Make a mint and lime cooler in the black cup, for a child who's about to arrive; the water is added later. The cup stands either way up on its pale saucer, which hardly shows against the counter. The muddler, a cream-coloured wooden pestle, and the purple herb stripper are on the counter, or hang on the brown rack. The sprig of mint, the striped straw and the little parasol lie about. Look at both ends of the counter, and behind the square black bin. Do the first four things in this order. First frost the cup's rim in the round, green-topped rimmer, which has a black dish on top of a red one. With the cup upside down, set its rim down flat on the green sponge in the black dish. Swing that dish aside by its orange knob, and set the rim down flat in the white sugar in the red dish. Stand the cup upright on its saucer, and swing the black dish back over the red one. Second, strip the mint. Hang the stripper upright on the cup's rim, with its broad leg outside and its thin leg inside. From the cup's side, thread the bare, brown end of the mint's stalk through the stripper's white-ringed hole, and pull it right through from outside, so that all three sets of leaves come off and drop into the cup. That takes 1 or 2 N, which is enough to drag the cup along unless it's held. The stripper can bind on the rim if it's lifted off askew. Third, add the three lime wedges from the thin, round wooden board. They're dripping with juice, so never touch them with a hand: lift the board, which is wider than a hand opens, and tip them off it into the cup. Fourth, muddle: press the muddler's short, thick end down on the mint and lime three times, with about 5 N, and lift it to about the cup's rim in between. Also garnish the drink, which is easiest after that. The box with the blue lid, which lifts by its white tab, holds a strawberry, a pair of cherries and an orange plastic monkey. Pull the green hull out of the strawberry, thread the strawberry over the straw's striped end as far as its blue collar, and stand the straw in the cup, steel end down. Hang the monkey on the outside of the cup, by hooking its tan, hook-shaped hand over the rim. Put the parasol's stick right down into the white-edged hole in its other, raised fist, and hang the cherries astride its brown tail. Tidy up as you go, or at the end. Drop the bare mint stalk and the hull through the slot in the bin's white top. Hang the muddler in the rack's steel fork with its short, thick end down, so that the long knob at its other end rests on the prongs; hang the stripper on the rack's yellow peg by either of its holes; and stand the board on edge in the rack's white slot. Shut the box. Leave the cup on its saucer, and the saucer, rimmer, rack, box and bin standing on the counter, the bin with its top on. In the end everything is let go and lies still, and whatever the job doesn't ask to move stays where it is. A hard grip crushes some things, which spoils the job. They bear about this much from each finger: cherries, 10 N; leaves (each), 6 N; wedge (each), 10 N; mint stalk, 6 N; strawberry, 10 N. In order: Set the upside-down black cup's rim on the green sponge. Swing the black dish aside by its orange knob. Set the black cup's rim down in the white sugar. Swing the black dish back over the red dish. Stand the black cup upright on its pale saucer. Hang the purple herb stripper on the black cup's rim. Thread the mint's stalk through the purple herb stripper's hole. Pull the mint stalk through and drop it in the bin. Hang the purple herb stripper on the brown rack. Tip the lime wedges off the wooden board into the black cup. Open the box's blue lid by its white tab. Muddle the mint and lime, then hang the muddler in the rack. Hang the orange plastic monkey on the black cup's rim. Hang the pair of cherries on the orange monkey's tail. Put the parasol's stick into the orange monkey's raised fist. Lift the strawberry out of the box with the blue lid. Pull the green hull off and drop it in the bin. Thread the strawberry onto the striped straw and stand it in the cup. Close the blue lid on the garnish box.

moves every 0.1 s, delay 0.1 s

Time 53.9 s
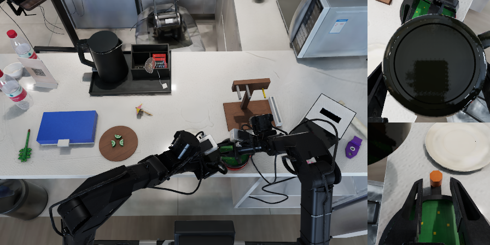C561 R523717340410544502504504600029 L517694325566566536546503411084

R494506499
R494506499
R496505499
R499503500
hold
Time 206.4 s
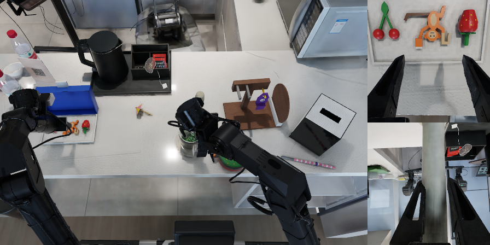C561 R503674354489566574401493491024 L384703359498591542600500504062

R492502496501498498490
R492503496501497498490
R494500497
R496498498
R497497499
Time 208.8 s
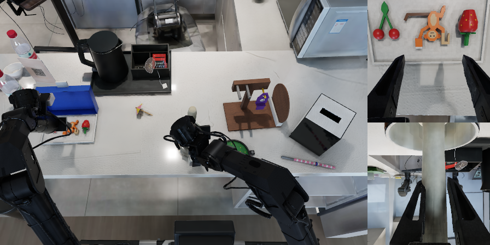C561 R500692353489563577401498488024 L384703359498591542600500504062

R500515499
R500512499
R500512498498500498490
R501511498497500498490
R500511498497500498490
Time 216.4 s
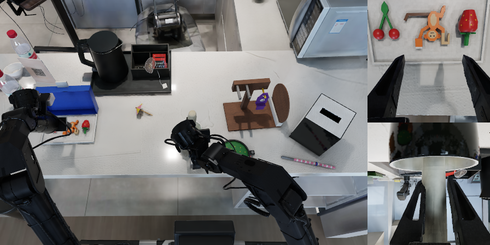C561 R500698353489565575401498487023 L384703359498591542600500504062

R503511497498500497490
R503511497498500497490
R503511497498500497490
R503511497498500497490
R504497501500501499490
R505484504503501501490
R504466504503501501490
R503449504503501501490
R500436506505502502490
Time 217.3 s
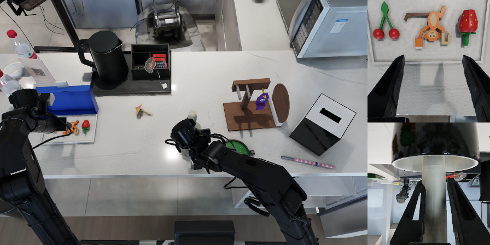C561 R501698352490567573401500486023 L384703359498591542600500504062

R498428508507502504490
R498445507506501504490
R499463506506501505490
R501492504505501503490
R501509503505502503490
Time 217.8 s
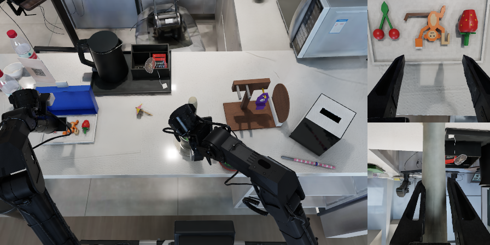C561 R500681353490567574401500487023 L384703359498591542600500504062

R502518503505502503490
R502516504505501502490
R502509504505501502490
R501499505505501503490
R500496504505501503490
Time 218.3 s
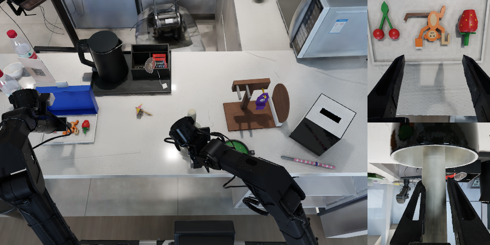C561 R500697353491568573401501487023 L384703359498591542600500504062

R499494504505501503490
R499496502504501502490
R499496502503501502490
R500499500501501500490
R500502498
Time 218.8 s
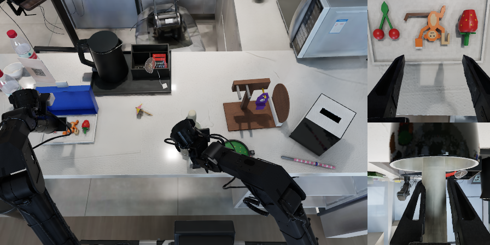C561 R500698354489565575401499487023 L384703359498591542600500504062

R500504497499500499490
R499506496
R499509495498499498490
R499511495497499497490
R499510495498499498490
R499510495498499498490
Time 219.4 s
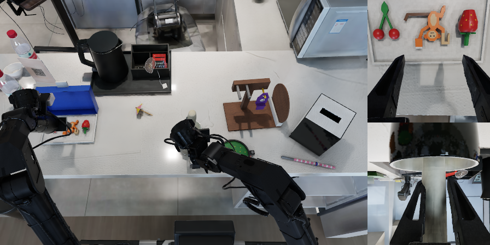C561 R500698354490565575401499488023 L384703359498591542600500504062

R500510495498499498490
R499510495498499498490
R499510495497499498490
R499510495497499498490
R500510495498499498490
R500510495498499498490
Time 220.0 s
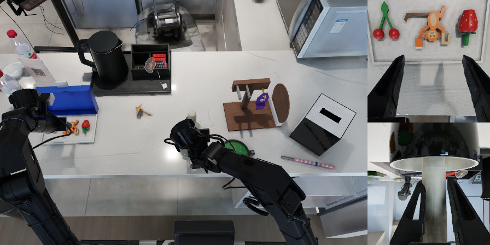C561 R500698354490565576401498488023 L384703359498591542600500504062

R499510495498499498490
R499510495497499497490
R499510495497499497490
R499510495498499498490
R500510495498499498490
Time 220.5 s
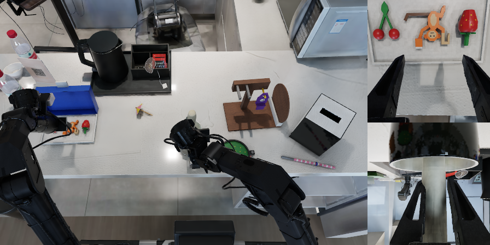C561 R500698354490565575401499488023 L384703359498591542600500504062

R500510495498499498490
R500510495498499498490
R500510495498499498490
R501496500500500500490 L495508496501499500461
R502483506503500501490 L490516492502498500461
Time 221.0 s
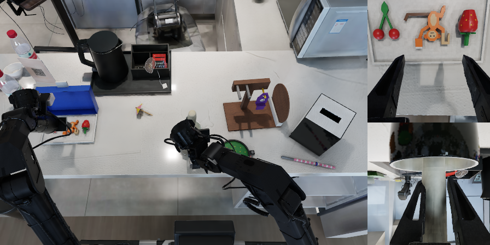C561 R500698353490565576401498488023 L384703359498591542600500504062

R503472506 L488521485501498500476
R502461505503501502490 L488520483501498500495
R501448506504501503490 L493511489
R500439508506501504490 L498503495
R500444509507502504490
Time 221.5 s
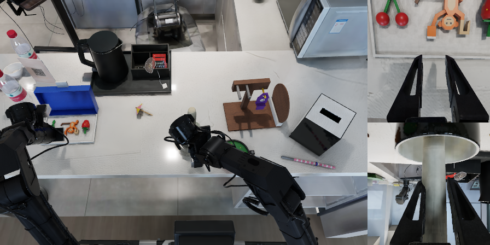C561 R501692353491569572401502486023 L379711354497589545600500507024

R501447508506502504490
R501447506506501504490
R506448508507503504490
R512450508507505504490
R523467514507509503490
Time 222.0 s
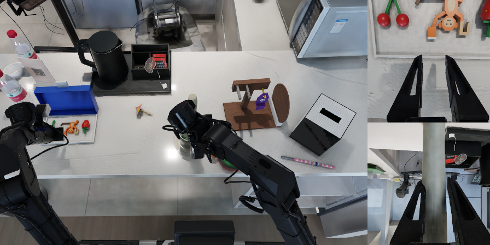C561 R501676354491568573401501487023 L379710354497589545600500507024

R531484519506513502490
R535495520504514501490
R535497518505512501490
R534498516506512502490
R536498515506512503490
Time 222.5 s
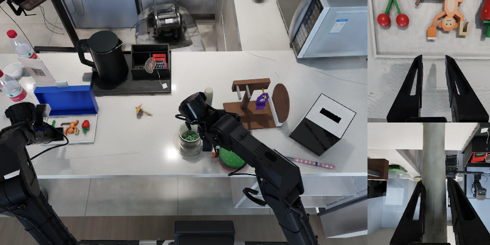C561 R514680361506568573400503505023 L379710354497589545600500507024

R535495514507511503490
R536496513507511503490
R535498512506511503490
R536498511506511503490
R534496510506510502490
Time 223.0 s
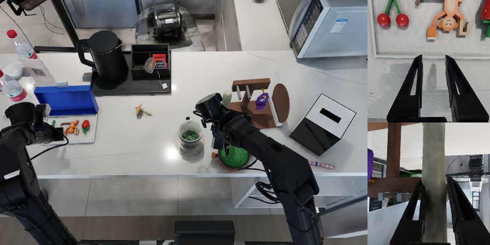C561 R530689366517567572402502522023 L379710354497589545600500507024

R530493509507509502490
R523490508507507502490
R519488507507506502490
R516486507507505502490
R515485506506504502490
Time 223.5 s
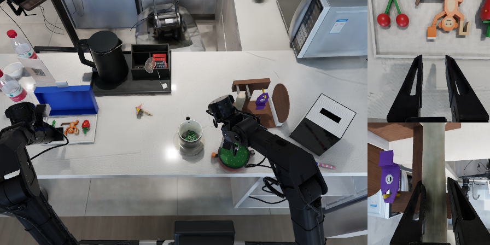C561 R541695367524567570405502532023 L379710354497589545600500507024

R513484506506504502490
R510482506507504501490
R508482506507503501490
R508483506507503502490
R510483506507504502490
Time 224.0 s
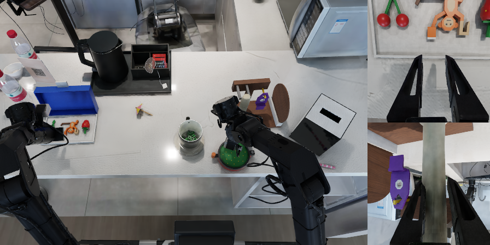C561 R545698368527567569406502535023 L379710354497589545600500507024

R509482506507503502490
R505480506507502501490
R503479506506502501490
R502478506506502502490
R501479506507501502490
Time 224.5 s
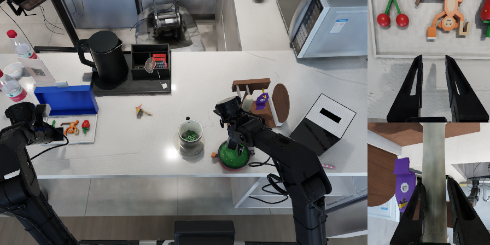C561 R547699368528567568407502537023 L379710354497589545600500507024

R502480506507501501490
R502480505506501501490
R502484504505501501490
R501489503503501501490
R500495501
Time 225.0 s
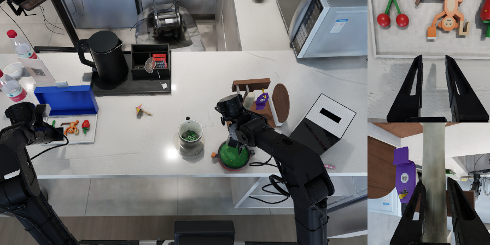C561 R548695369528565571408499538023 L379710354497589545600500507024

hold
hold
hold
R500501503501500499490 L499514506
R500503508501500497490 L499528511
R500504507 L500530508
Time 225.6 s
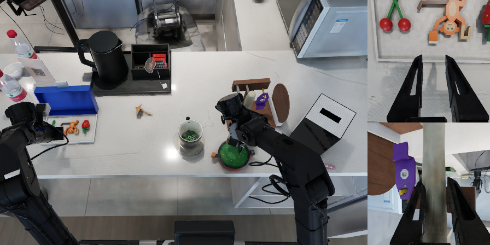C561 R548693370529563572408499538023 L379711356496588547600501507024

R500505508501500498490 L502531508496500499500
R501504510501500498490 L500530512
R500503510 L500520509
R499502508 L501512502
R498502507 L500504500
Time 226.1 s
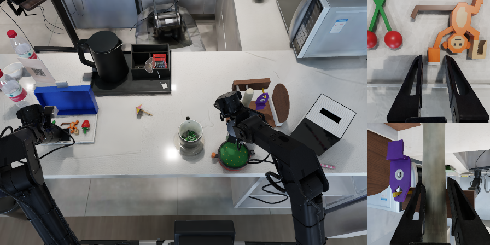C561 R548695374531562573408501538023 L379723360497589545600500506024

R499502507
R500502507
R500502508
R499502512
R499503515
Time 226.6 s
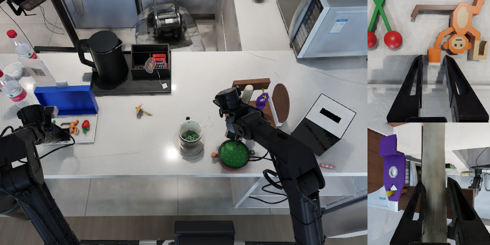C561 R548694377531561573408501539023 L379723360497589545600500507024

R499503511
R499503510
R499504510
R499503510
R499503507
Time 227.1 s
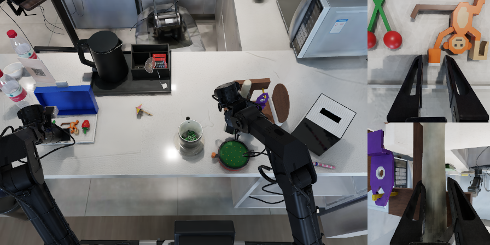C561 R547695382531561573408501539023 L379723360497589545600500507024

R499506503
R500508502
R500510501
R500511501
R500508500
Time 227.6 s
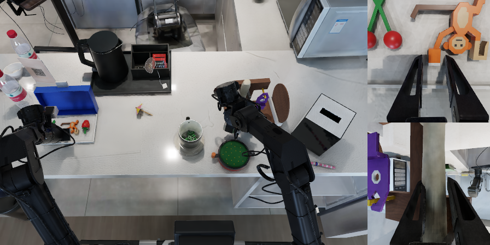C561 R547696384531561573408501539023 L379723360497589545600500507024

R500505500
R500504500
R500505500
R500504500
R500504500
R500504500
R500504500
R500504500
R500504500
R500504500
R500503500
R500503500
R500503500
R500503500
R500503500
R500503500
R500502500
R500502500
R500502500
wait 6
R500502500499499500518 L500500500501500500477
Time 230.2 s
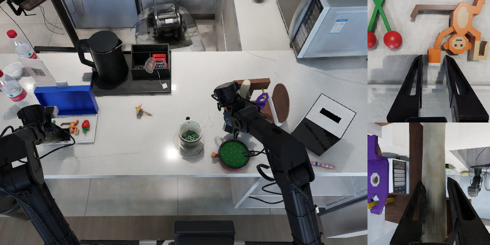C561 R547697384531560574408500539023 L379723360497589545600500507024

R500502500499499500518 L500500500501500500477
R501501499500500500514 L500500499500500500489
R502495499 L501500499500500500489
R498482496503500501500 L500500500500500500489
R493475491504500501500
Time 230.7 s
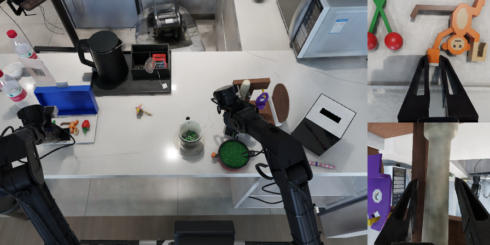C561 R547702383531563571407503538040 L378723360496589545600500507012

R492478488503500501500
R490485486
R493488488
R495492492
R495491494
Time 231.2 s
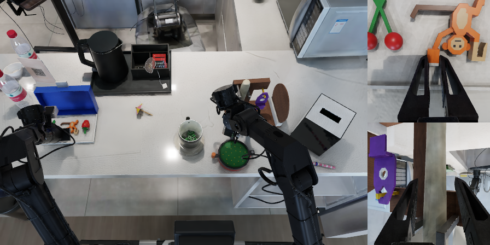C561 R545694379531561573408501538040 L378723360496589545600500507012

R495492493
R494491492
R494491492
R495491493
R496492494
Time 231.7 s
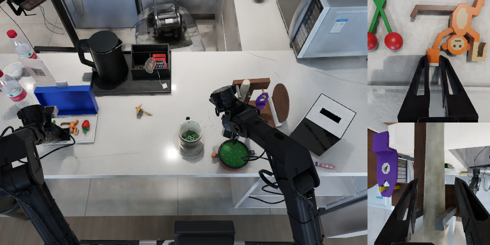C561 R544693377531561573408501538040 L378723360496589545600500507012

R496493496
R497495497
R497496498
R497496498
R497495498
R497495498
R498496499
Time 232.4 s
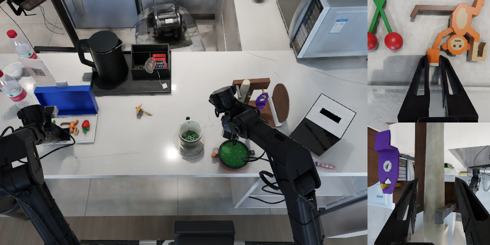C561 R544691376531561573407501538040 L378723360496589545600500507012

hold
hold
hold
R486500500501498505489 L500494500
R472501500503496511489 L501488500
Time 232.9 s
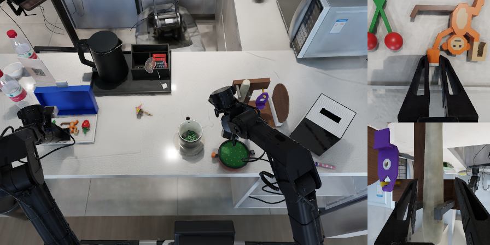C561 R544691375530561573407501538040 L378723360496589545600500507012

R462500499503494514493 L503478502
R461500498503493514500 L506469504502500499490
R472500499502495510500 L505473505503500499490
R475500498502496509500 L517480508504501497490
R473500497501496510500 L530486510504502494490
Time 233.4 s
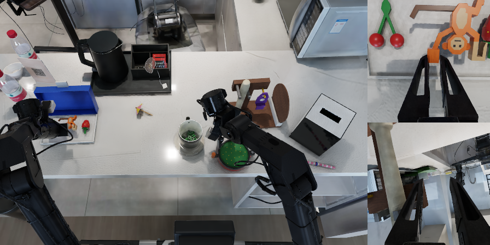C561 R527690374510562578407478529029 L381714361498589546600499507012

R469499496501494511500 L538488512504504493490
R481500498501496507500 L523492507503503496490
R482499498501497507500 L523493506503503496490
R476500495500496509500 L530492506503502494490
R469497494501494511500 L538491508504504493490
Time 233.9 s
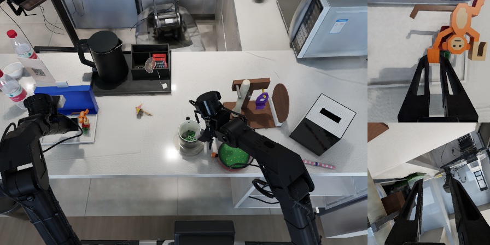C561 R517690373497561579409465524029 L392711364507587550599490504012

R479499496501496507500 L527493505503503495490
R482500495500497506500 L525493503502503495490
R476499493499496509500 L532492503503503493490
R470497491500494510500 L538490504504504493490
R480499495500495506500 L526493502502503496490
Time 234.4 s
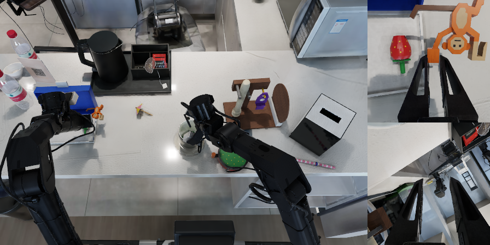C561 R504688369479559578416449516029 L409707367520582553597477498012

R481498494500496507500 L526493501501503495490
R477498492499495509500 L532492500502503492490
R471497489499494510500 L539490500502505492490
R480498492499496506500 L526493499501503495490
R481498492499495506500 L526493498501503495490
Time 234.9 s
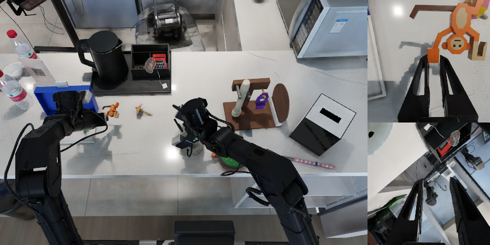C561 R494686366466556576423438511029 L423705367531579553594468493012

R477496490499494509500 L532491497501504493490
R472494487499494511500 L539490495501505492490
R481497490499496506500 L526492497501504495490
R485498491499496505500 L525492495501504495490
R484497491498496506500 L530491493500504493490
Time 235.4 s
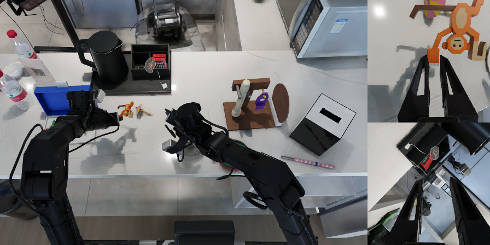C561 R483684360451551571431427506029 L438701366543574552590457487012

R481496489499495507500 L538490490500505491490
R486498492500496504500 L526493494500504495490
R495500497 L524493492500504495490
R499502501 L527492490499504493490
R500502501 L529491489499505494490
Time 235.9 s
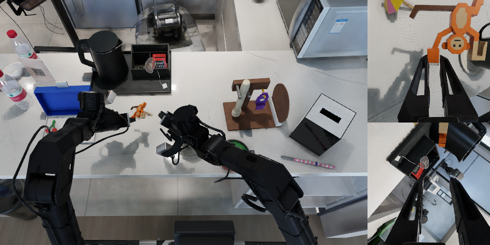C561 R477682357444549567436423503029 L449699363553570549584448484012

L525492491500504495490
L515494495500502497490
L511495495500502497490
L511496494499502497490
L512496494499502497490
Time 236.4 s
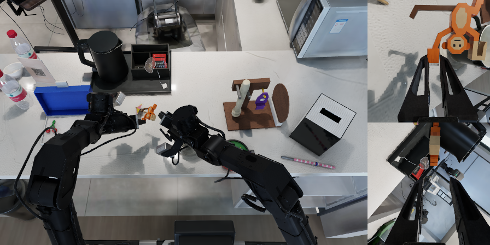C561 R477683356444549567436423503029 L460696359561566544578441480012

L511496495500502498490
L509496496500502498490
L508496496
L508496496500501498490
L508496496500501498490
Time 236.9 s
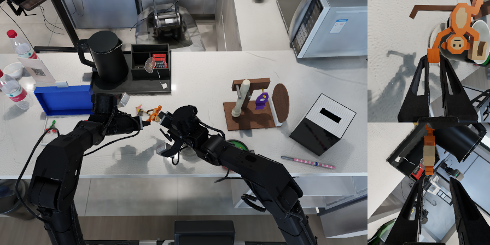C561 R477683357444549567436423503029 L464695357564565542576439479012

L507497497
L504498498
L502498499
hold
hold
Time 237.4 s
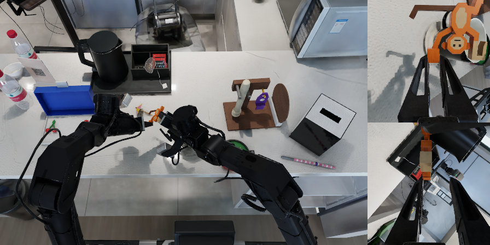C561 R477683357444549567436423503029 L466694356565564541575438479012

R505501501494502503491 L503499495495497496490
R510502502489504506491 L506498491490493493490
R514503503486505507495 L508498487488492493490
R514503501485506507500 L509498486488491492490
R514501500485506507500 L510497485487491492490
R513499499485506507500 L510498484487492492490
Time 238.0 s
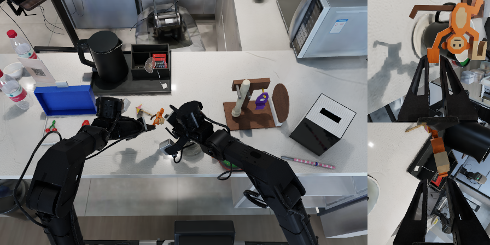C561 R481686356443557559446420526020 L469694352567564539568427503012

R514499499485507507500 L511497484487492492490
R514500498485507507500 L511497483487491493490
R514500497485507507500 L512496483487492493490
R515499497485507507500 L513496484487492492490
R514498496484507506500 L513497484487492492490
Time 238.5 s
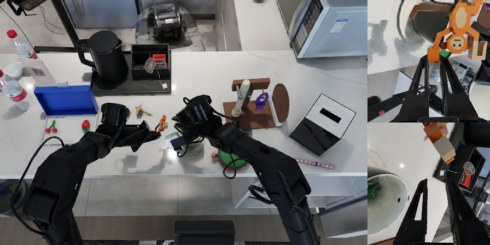C561 R487688354441565548461426554020 L474694344570563534554423534012

R514498496484508506500 L513497483486493493490
R513497496485508506500 L513497483486493493490
R514498495485508505500 L514497484486492492490
R514496495485508505500 L514498483486493493490
R513496495485508506500 L515497483486493493490
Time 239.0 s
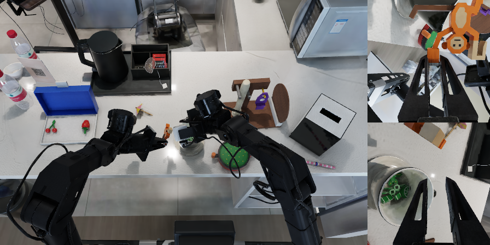C561 R493689351440572535477442579020 L480693336573562528536430561012

R513496495485509506500 L515496484486493493490
R514496494485509505500 L515496484486494493490
R513495493485509504500 L516497486486493493490
R513494493485509504500 L516498486486493493490
R512493493485509505500 L516499487485494493490
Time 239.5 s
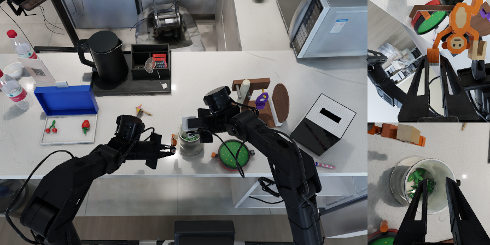C561 R499689348438575524496466594020 L488692329577559523517446583012

R513493493485509505500 L516500488484494493490
R513493493485509504500 L517501491485493493490
R512493493485509504500 L518502492485493493490
R511492492486509504500 L519503495485494493490
R512492492485509503500 L519503497485494493490
